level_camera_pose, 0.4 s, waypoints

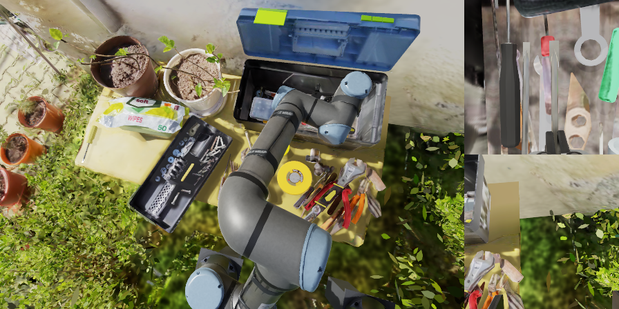R 466 694 9, 11 87 47, 97 0 -24, 88. L 226 1069 323, -6 100 -4, 25 6 97, 6. Camera 1118, -11 97 20, 99 11 0
R616674252511587547597500476088 L557767331494600496525506597006

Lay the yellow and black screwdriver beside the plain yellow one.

L557749332495600497525504597000
